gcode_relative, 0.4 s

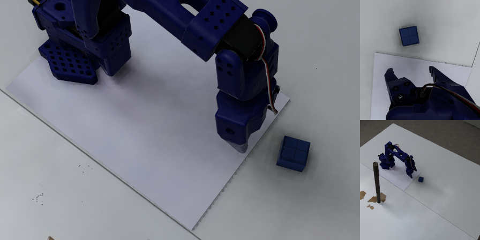R 226 28 47, 17 1 -99, 25 -97 4, 58. Camera 321 -194 531, -30 34 -89, 74 67 0

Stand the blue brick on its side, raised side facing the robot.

G91 G1 X30.1 Y7.6 Z-0.1 A-0.4 B0.5 C3.5 S57.1
